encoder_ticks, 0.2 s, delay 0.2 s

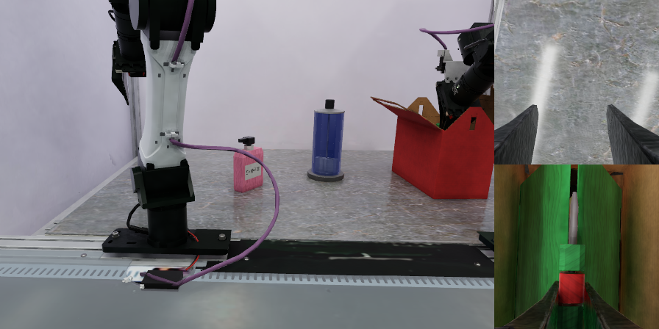R joints 2 74 47 -12 -1 -1, 358 -287 145, 77 6 -63, 8 -100 0, 14. L joints 28 67 70 -54 9 11, 259 424 228, 62 16 -77, 25 -97 -1, 43. Camera -551 157 300, 96 4 -26, 4 -100 0
2075,2887,2583,1908,2040,2032,14,2371,2806,2840,1436,2146,2170,43

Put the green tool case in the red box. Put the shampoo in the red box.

2075,2891,2586,1902,2041,2027,32,2371,2806,2840,1436,2146,2170,44
